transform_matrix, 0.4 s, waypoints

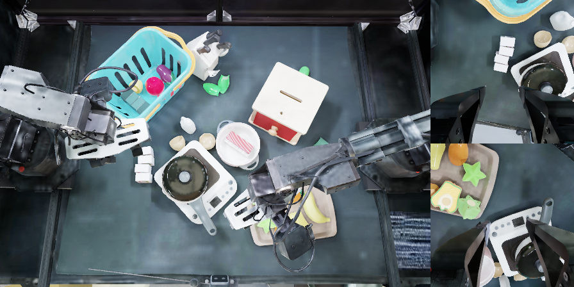R -156 -66 149, -20 8 -98, -48 86 17, 41. L -42 203 186, 0 -2 -100, 25 -97 2, 44. Camera -187 16 799, 27 -1 -96, 0 -100 1
right matrix: -0.856 -0.475 -0.203 -0.156 -0.498 0.864 0.077 -0.066 0.139 0.167 -0.976 0.149; gripper: 0.041
left matrix: 0.968 0.251 0.000 -0.042 0.251 -0.968 -0.019 0.203 -0.005 0.019 -1.000 0.186; gripper: 0.044

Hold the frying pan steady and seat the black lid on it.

right gripper: 0.042
left matrix: 0.968 0.252 0.003 -0.039 0.252 -0.968 -0.005 0.203 0.002 0.005 -1.000 0.183
